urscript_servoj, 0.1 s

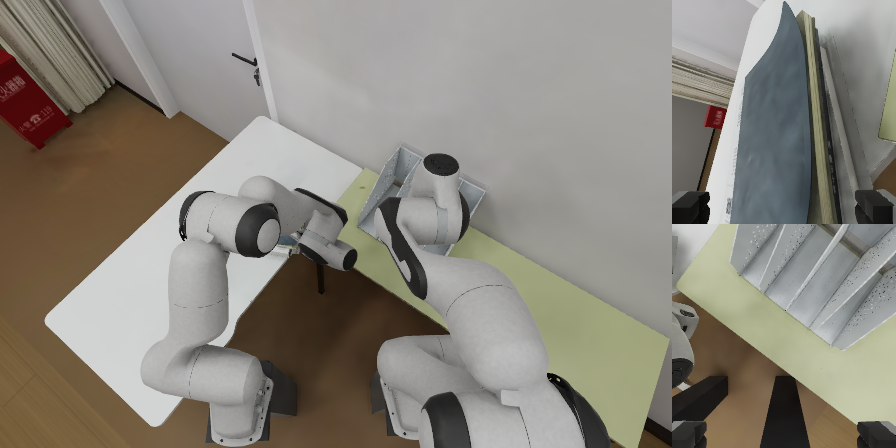R joints -1 -38 0 -158 1 120 45, 331 -253 382, -1 2 -100, -1 -100 -2, 78. L joints -12 42 -21 -126 98 111 -43, 482 93 76, 57 63 -53, -13 -57 -81, 78. Camera -109 -48 1244, 48 0 -88, -3 -100 -2
servoj([-0.0099, -0.6622, -0.0013, -2.7583, 0.0147, 2.0877, 0.7817]) # right
rq_move(1) # right
servoj([-0.2017, 0.7274, -0.3656, -2.1998, 1.7063, 1.9405, -0.7522]) # left
rq_move(0) # left

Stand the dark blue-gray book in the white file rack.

rq_move(0) # right
servoj([-0.1795, 0.7771, -0.3332, -2.1531, 1.7522, 1.9874, -0.7519]) # left
